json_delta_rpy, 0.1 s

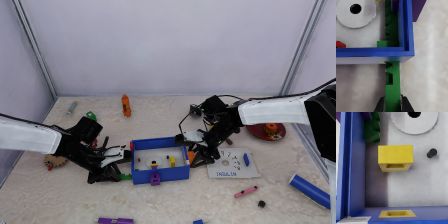R 306 -73 61, -7 56 -82, 99 11 -1, 54. L 252 179 38, 7 -57 -82, -99 -12 0, 16. Camera -169 10 665, 77 0 -64, 0 -100 0

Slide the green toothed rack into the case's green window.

{"right": {"grip": 0.53}, "left": {"position": {"x": 0.4, "y": -2.8, "z": 0.1}, "grip": 0.13}}
